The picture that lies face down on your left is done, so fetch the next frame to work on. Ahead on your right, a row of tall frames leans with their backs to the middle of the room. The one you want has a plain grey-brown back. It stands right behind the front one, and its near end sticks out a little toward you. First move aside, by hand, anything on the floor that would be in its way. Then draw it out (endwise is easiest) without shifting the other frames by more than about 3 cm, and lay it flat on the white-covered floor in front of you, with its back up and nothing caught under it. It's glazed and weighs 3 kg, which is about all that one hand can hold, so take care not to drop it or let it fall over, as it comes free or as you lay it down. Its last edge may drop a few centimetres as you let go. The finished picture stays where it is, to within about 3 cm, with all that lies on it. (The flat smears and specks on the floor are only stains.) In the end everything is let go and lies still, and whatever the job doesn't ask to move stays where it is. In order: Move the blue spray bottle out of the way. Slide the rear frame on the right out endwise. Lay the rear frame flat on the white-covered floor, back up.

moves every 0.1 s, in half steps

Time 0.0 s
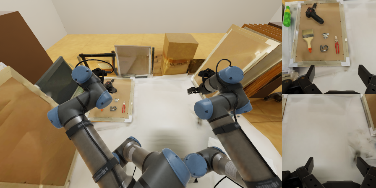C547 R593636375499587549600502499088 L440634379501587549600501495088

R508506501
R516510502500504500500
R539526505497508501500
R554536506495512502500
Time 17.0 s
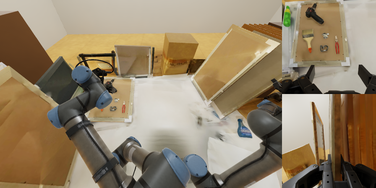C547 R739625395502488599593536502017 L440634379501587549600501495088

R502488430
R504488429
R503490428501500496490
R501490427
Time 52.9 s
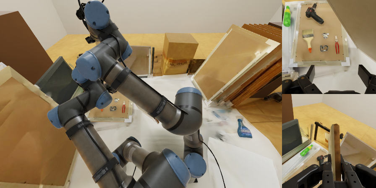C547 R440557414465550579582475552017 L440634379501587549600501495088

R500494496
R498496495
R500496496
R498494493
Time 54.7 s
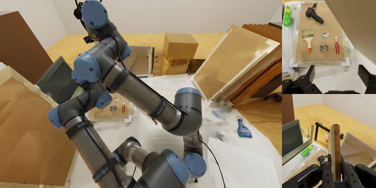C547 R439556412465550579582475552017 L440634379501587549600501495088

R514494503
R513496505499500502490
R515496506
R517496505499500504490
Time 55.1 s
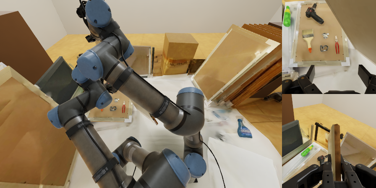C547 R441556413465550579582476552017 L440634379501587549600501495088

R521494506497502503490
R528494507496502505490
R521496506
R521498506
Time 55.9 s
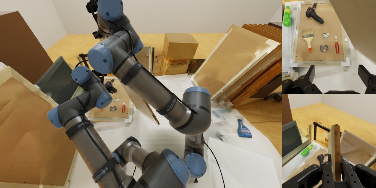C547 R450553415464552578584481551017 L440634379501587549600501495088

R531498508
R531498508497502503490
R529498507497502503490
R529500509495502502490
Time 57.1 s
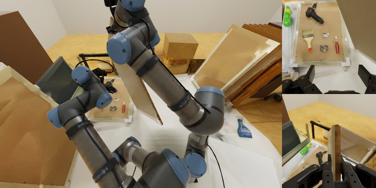C547 R467550418463554575586489550017 L440634379501587549600501495088

R531504510495502502490
R531504508495502502490
R529504507
R519504505497500503490
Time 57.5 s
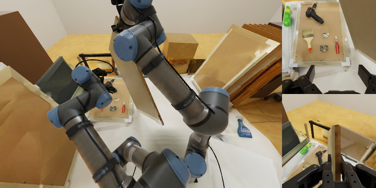C547 R473550419463555575587491549017 L440634379501587549600501495088

R519504505
R523504507497502503490
R531504508495502502490
R531506508495502502490
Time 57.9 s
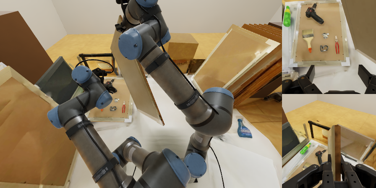C547 R478550420462556574587494548017 L440634379501587549600501495088

R529506507495502502490
R530506505
R529506507495502502490
R532506506
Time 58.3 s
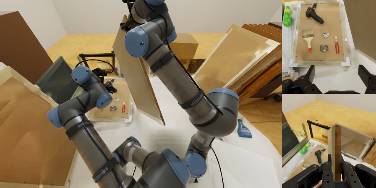C547 R484549421462556574588497547017 L440634379501587549600501495088

R529506507495502502490
R529506507495502502490
R529506507494502504490
R532506506495502502490
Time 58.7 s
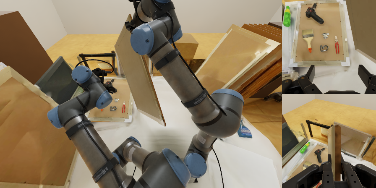C547 R490549422462557573589500546017 L440634379501587549600501495088

R532506506497502503490
R532508506497502503490
R532508506495502502490
R530508505495502502490
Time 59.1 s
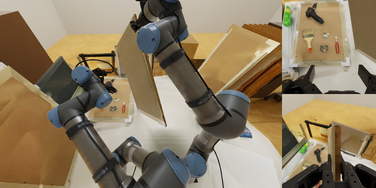C547 R495549423462557572589502545017 L440634379501587549600501495088

R517508505
R517508505497502503490
R519508505
R529510507495502502490
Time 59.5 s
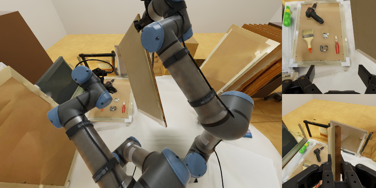C547 R500550423462558572590505544017 L440634379501587549600501495088

R530510505495502502490
R530510505495502502490
R531510504495502502490
R530510505495502502490
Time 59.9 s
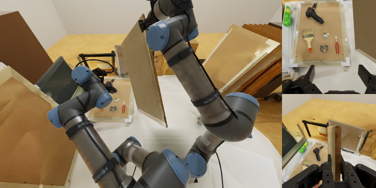C547 R506550424462559571590508542017 L440634379501587549600501495088

R530510505495502502490
R530510505494502504490
R530510505494502504490
R530512505494502504490
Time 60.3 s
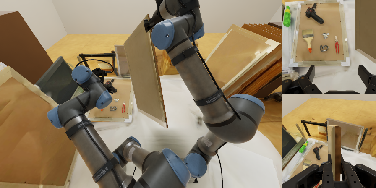C547 R511550424461560570591511541017 L440634379501587549600501495088

R530512505
R531512504497502503490
R530512505497502503490
R530512505495504502490
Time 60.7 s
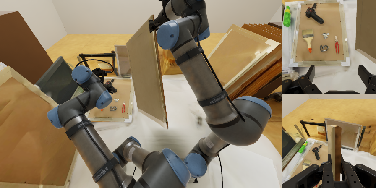C547 R518551425461560570591514539017 L440634379501587549600501495088

R528512505495502502490
R529512503495502502490
R529512503496502505490
R530514505494504504490
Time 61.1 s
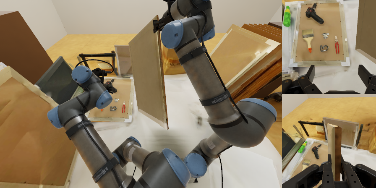C547 R523552425461560569591516537017 L440634379501587549600501495088

R531514504494504504490
R531514504495502502490
R529514503497502503490
R528514505497502503490
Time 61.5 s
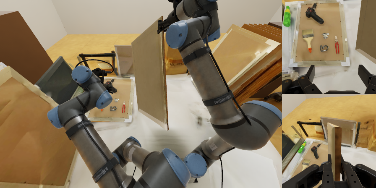C547 R530553425461561569592519535017 L440634379501587549600501495088

R528514505494502504490
R528514505494502504490
R531516504494502504490
R528516505496504505490
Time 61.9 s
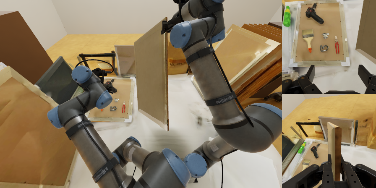C547 R536554426461561569592522533017 L440634379501587549600501495088

R531516504494502504490
R528516505494502504490
R529516503495502502490
R528516505497504503490
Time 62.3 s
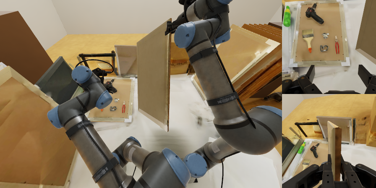C547 R542556426461562568592525530017 L440634379501587549600501495088

R529516503497504503490
R531516504496502505490
R529516503494502504490
R529516503494502504490
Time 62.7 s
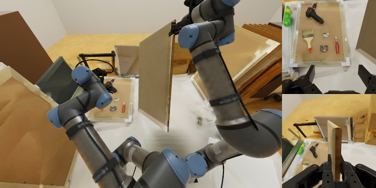C547 R547557426461562568592528528017 L440634379501587549600501495087

R527516502496502505490
R529516503496502505490
R529516503496502505490
R529516503494504504490
